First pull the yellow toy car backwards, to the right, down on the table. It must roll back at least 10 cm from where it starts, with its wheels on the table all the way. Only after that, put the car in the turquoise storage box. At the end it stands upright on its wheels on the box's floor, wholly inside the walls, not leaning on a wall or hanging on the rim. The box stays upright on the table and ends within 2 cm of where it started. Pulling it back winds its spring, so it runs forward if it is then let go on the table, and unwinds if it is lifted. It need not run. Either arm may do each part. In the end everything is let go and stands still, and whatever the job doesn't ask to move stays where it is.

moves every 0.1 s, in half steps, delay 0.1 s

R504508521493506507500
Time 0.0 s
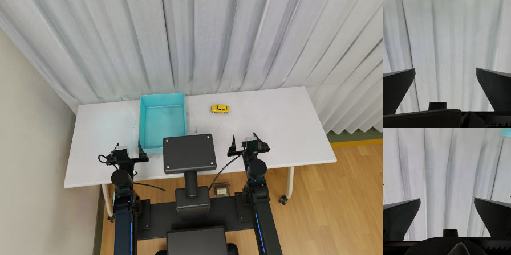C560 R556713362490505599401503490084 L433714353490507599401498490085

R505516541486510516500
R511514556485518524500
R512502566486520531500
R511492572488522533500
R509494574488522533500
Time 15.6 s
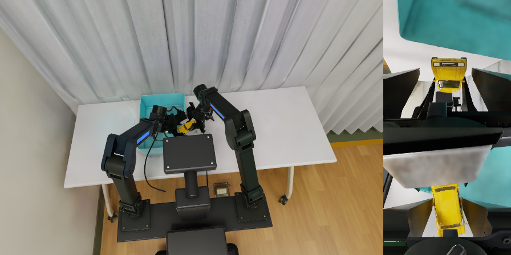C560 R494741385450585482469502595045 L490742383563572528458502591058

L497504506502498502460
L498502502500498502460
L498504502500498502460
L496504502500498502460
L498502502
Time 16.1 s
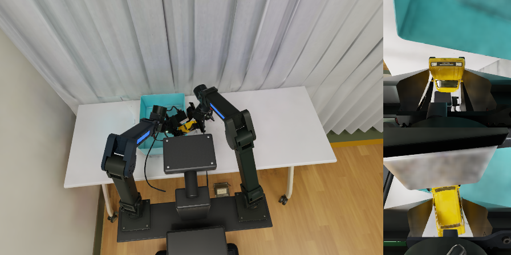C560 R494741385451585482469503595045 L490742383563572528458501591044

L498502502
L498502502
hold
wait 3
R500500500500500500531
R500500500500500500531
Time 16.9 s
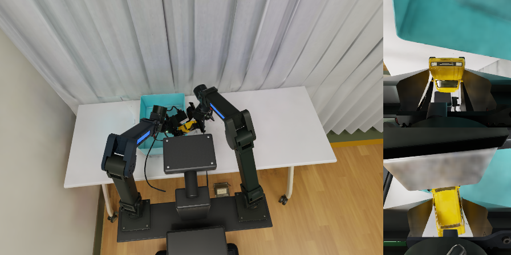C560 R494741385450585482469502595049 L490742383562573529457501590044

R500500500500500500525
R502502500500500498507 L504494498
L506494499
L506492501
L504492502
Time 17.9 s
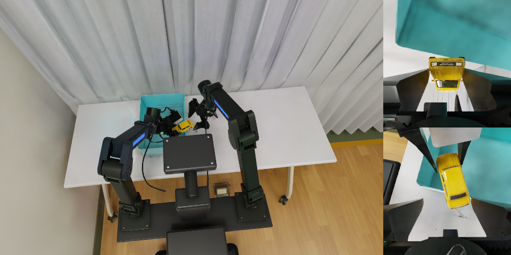C560 R499733386450585482470503595075 L482742383559573535447502585044

R533462490 L466500528500470502490
R542454489 L459500539500464502490
R535462492 L466500534502470502490
R517482494 L467502538502468502490
R503498494 L466506544500462502490
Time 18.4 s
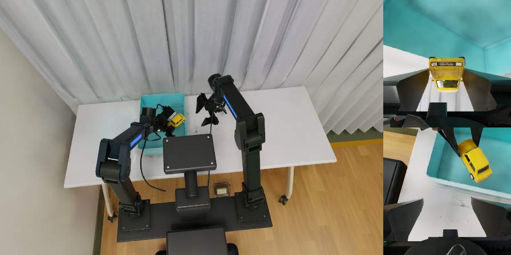C560 R508724385450585482471503596075 L475742390549573548428502570044

R500500496 L459510553500454502490
L461510556502452502490
L467520552502452502490
L472526547502452502490
L477540538502452502490
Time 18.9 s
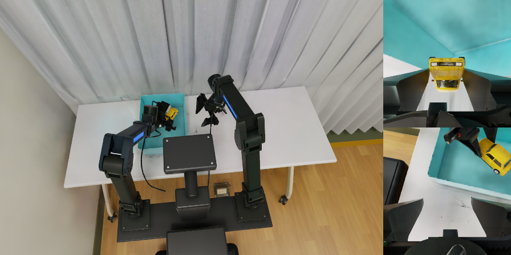C560 R507724385450585482470503595075 L468746400531574560410501544044

L478546534502452502490
L481558526504464502490
L484568518504478502490
L488564515504486502490
L491536511504490502490
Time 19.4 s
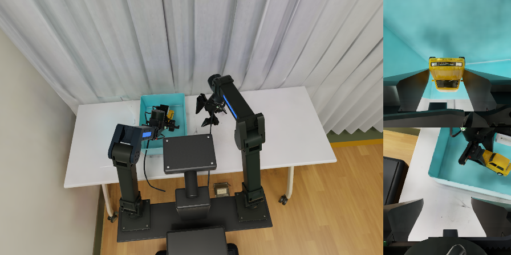C560 R508724385450585482469503595075 L466761405516575564402502522044

L493526511506492503490
L493528509506494503490
L491536505503496504490
L492530503503496504490
L491520505503496504490
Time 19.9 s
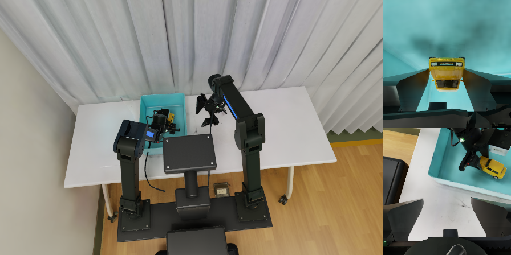C560 R508724385450585482469503595075 L466770405515574565402502520044

L491516507503496504490
L493516505503496504490
L491514505503496504490
L491514505503496504490
L491516505502496504490
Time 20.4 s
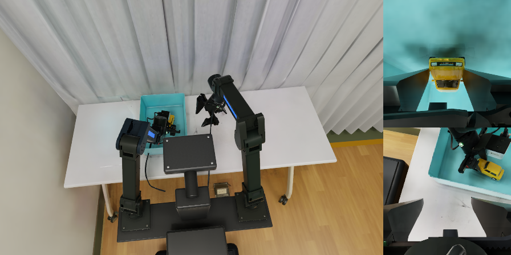C560 R508724385450585482469503595075 L466773406515574566402502520044

L492510503502496504490
L492506501502496504490
L490506499502496504490
L490506499500496504490
L490506499500496504490
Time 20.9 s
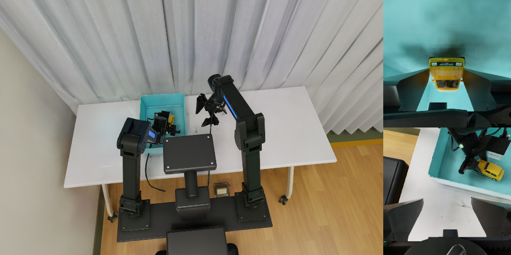C560 R508724385450585482469503595075 L466774406515573567402502520044

L490506499499496506490
L490506499500496504490
L490504499500496504490
L492504499
L492504499
L492504499
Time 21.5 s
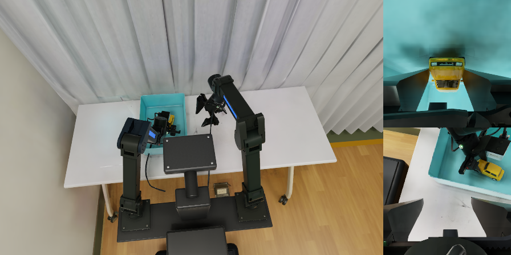C560 R508724385450585482469503595075 L466774406514573567402501520044

L494502499
hold
hold
hold
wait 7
L502500500500500500524
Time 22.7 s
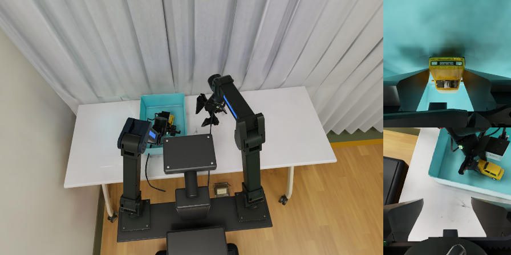C560 R508724385450585482469503595075 L465775406513573567402500519044

L500500500500500500524
L502500500500500500520
L508498501
L510498499
L510498499
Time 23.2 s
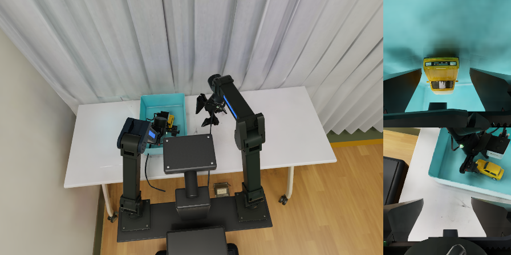C560 R508724385450585482469503595075 L464775406510574567401498517067

L508498501
L503474494
L499450488
L498426486
L496416481
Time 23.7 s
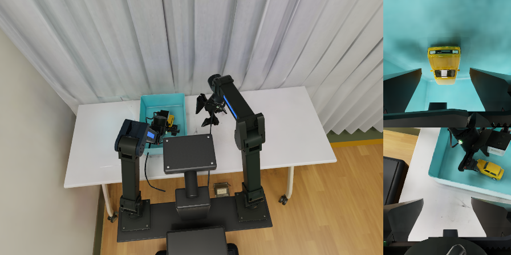C560 R508724385450585482469503595075 L464766405512573567402499518067

L495416477
L495416477
L495418477
L496416479
L497448488
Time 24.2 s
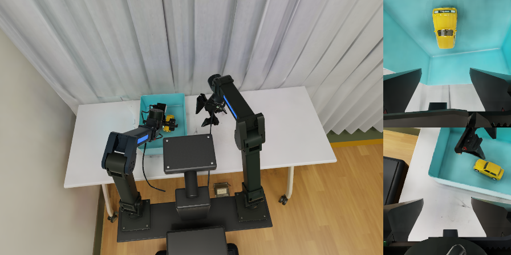C560 R508724385450585482469503595075 L464745400512573567402499518067

L497484494
L499504494
hold
hold
hold
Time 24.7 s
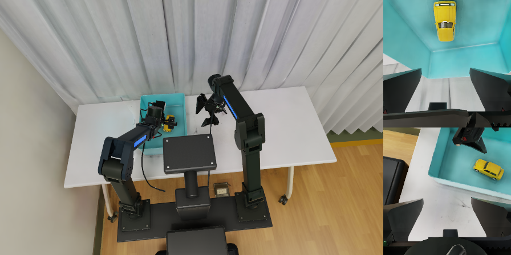C560 R508724385450585482469503595075 L463743399512574567402499518067

hold
hold
hold
hold
hold
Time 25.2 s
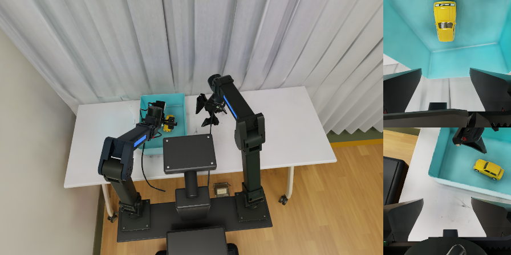C560 R508724385450585482469503595075 L463743399512574567402499518067

hold
hold
hold
hold
hold
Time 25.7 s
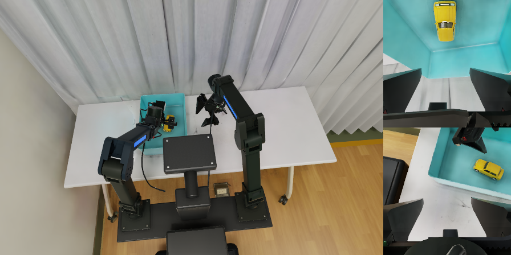C560 R508724385450585482469503595075 L463743399512574567402499518067

done
